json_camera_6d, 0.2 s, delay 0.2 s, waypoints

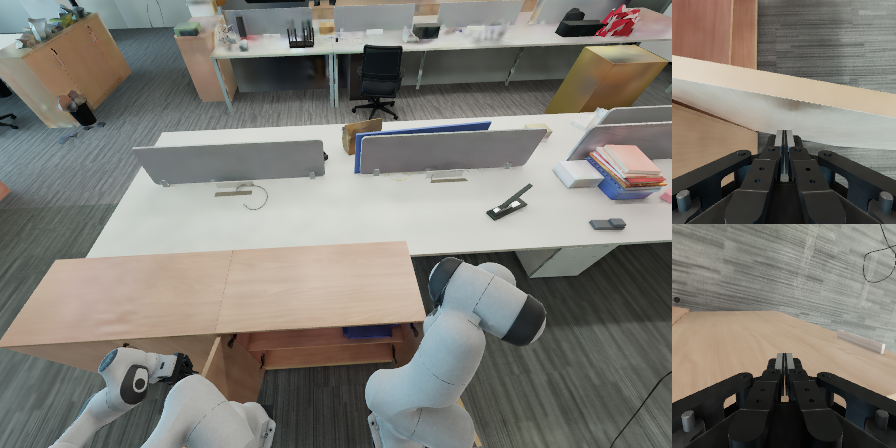R 467 530 1077, 9 86 50, 26 46 -85, 1. L -560 598 1059, 43 55 72, 3 78 -62, 1. Camera 1558, -2 -62 -78
{"right": {"position": [0.467, 0.530, 1.077], "rotation": [0.962, -0.203, 0.180, 0.256, 0.462, -0.849], "gripper": 0.001}, "left": {"position": [-0.560, 0.598, 1.059], "rotation": [0.904, -0.287, -0.317, 0.031, 0.784, -0.620], "gripper": 0.001}}

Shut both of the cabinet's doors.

{"right": {"position": [0.464, 0.539, 1.083], "rotation": [0.971, -0.155, 0.184, 0.237, 0.475, -0.847], "gripper": 0.000}, "left": {"position": [-0.560, 0.598, 1.059], "rotation": [0.905, -0.281, -0.318, 0.027, 0.786, -0.617], "gripper": 0.000}}
